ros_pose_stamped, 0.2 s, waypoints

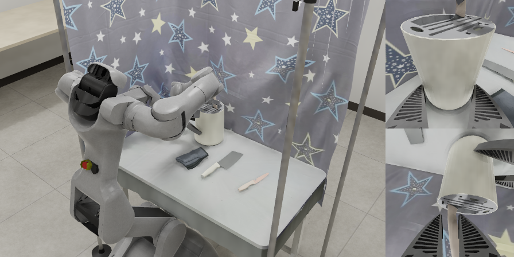R 720 98 242, 84 3 -54, -14 98 -16, 37. L 691 176 80, 56 -56 -62, -71 -70 0, 112. Camera -765 -996 1345, 63 53 -56, 64 -77 0
right_pose: {position: {x: 0.7199, y: 0.0978, z: 0.2417}, orientation: {x: -0.100, y: 0.872, z: -0.039, w: 0.477}}
right_gripper: {position: 0.0368}
left_pose: {position: {x: 0.6910, y: 0.1760, z: 0.0800}, orientation: {x: 0.829, y: -0.347, z: 0.405, w: 0.167}}
left_gripper: {position: 0.1121}

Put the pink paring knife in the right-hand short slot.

right_pose: {position: {x: 0.7187, y: 0.0987, z: 0.2439}, orientation: {x: -0.099, y: 0.873, z: -0.038, w: 0.476}}
right_gripper: {position: 0.0384}
left_pose: {position: {x: 0.6912, y: 0.1762, z: 0.0801}, orientation: {x: 0.829, y: -0.347, z: 0.406, w: 0.167}}
left_gripper: {position: 0.1112}
